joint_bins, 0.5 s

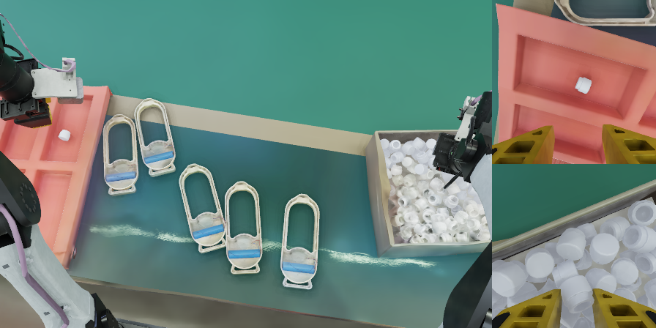R joints -13 109 74 -27 7 -5, 438 -350 78, 43 -21 -88, -20 -97 14, 21. L joints 30 120 110 -75 5 99, 373 432 139, 12 -3 -99, -93 -36 -10, 33. Camera 53 -6 823, 37 7 -93, 17 -98 0

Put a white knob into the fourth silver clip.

128 127 129 126 128 128 48 128 128 127 129 128 128 89
